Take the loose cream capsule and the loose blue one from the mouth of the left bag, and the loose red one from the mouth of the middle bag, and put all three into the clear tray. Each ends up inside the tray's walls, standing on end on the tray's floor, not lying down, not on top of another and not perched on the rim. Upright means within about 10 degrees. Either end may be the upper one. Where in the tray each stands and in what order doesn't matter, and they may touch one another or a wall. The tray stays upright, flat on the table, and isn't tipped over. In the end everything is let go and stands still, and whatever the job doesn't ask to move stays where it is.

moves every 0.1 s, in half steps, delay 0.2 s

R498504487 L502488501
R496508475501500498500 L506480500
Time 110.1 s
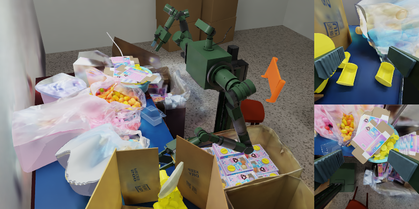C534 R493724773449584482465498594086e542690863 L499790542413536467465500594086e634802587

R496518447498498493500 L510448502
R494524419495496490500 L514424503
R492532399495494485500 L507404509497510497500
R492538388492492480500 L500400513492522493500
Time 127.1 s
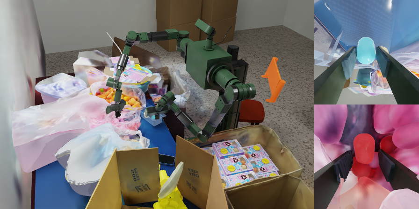C534 R420816667475596492440478423047e452693736 L492812682480578560405499469038e572797609

R500502500500500500474
R500500500500500500474
R500500500500500500488
R500500500500500500490
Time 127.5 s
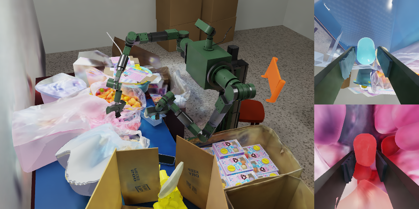C534 R420817667475596492440478423033e452694736 L492812682480578560405499469042e572797608

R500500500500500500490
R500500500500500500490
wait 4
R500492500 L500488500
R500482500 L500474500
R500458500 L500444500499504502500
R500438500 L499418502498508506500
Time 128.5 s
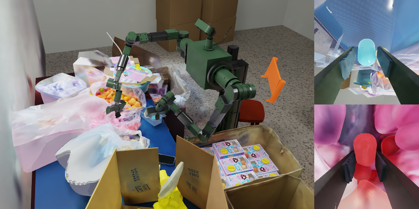C534 R420817667475597492440478423032e452693736 L492812682481578559405500470042e571797609

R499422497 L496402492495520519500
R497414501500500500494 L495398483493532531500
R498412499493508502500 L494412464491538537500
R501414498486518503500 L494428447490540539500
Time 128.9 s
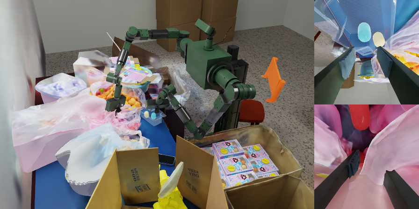C534 R421807667475597492441479422024e453687737 L492798681480578559403493476042e564793609

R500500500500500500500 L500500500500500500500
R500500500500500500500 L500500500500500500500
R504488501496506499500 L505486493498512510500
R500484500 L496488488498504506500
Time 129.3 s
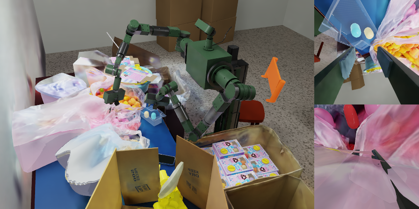C534 R419793666473596489437474427023e454677742 L490786675476577559403475494042e556790602

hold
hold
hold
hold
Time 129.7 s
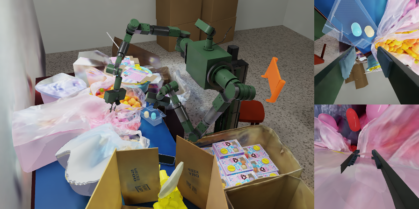C534 R421792666474596488436473428023e454676742 L492784675477576560404471500042e556790601

R503504499501502498525 L498494489499504504510
R506506500499502497525 L497488478499508508510
R515510501495506490511 L494476457495520519500
R519514501492508482500 L492464442492530529500e470482419
R519518501490510475500 L491460433490540539500e470476402
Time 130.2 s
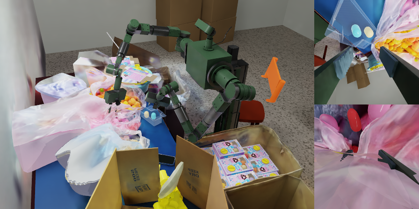C534 R422792666474596489435474428048e454676742 L492783673477576560405469503052e555790599

R519518501489514471500 L489460430488548545500
R519518501489516471500 L488462434487548546500
R517518500488514470500 L487462438487550548500
R516522497488514470500 L483462441487550548500
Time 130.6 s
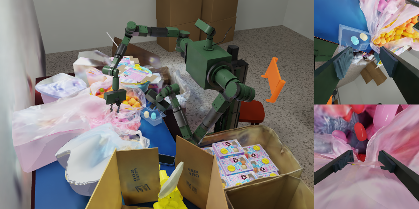C534 R427796666492598482425483436048e451685749 L490775659474573563426443536052e549785579

R513526498489514471500 L480460444487550548500
R513530494490512475500 L477460447487550548500
R512532491493510478500 L474460448488550549500e490462439
R507530492496504488500 L467456450488550549500e488460446
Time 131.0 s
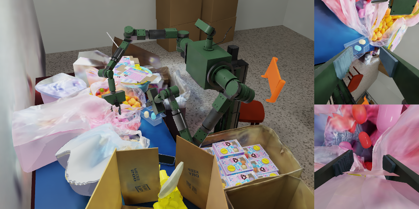C534 R430801665511596474417494445048e448695754 L487766647473570567471428563052e547777561

R505528493 L462452452487548546500
R504520495 L449454460489544543500
R503512497 L436456470489544541500
R503504499 L453492511492530527500
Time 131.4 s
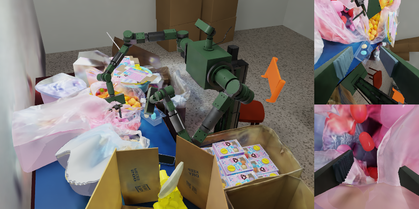C534 R431806665517594471415500448048e447703755 L481758638474566570517432571052e544770550

R501502498 L476526547497514514500
L492530546500506506500
L496520528
L497510514
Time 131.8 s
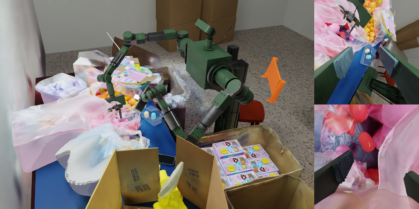C534 R431807664517594471415500448048e448704754 L471755639476565572547443567052e539764550

L499502504
hold
hold
R503500499500502500504
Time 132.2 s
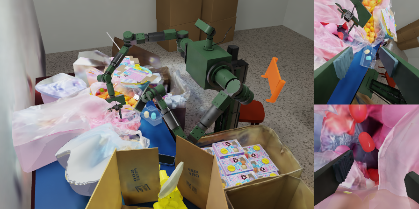C534 R431807664517594471415500448048e448704754 L470758642476564572548443567052e539765552

R503502497
hold
R503502497500502500500
R503502497
R503502499500504500500
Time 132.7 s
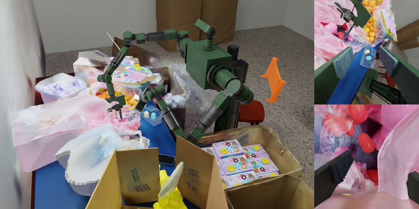C534 R431807663517594471414499448051e448704754 L470758642476564572548443567052e539765553

R503502499
R501504498500504500500
R501504496
R503504497500504500500
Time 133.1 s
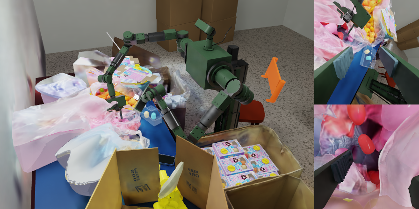C534 R431808663516594470413499450051e448704754 L470758642476564572548443567052e539765553

R503504499
R503504499498504499500
R501504496
R501504496500504500500
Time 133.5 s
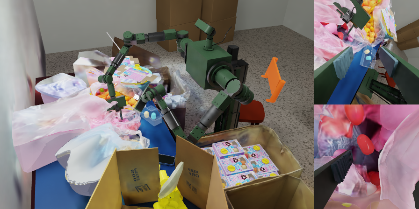C534 R432809662516594469412499452051e448704754 L470758642476564572548443567052e539765553

R501504498
R503504499500504500500
R503504499
R501504498498504499500
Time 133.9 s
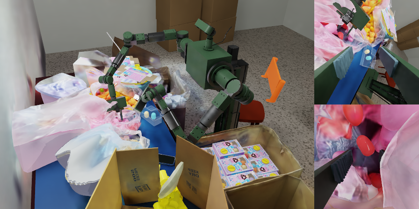C534 R432810662515594469411499455051e448704754 L470758642476564572548443567052e539765553

R501504498
R503506499500504500500
R503506497
hold
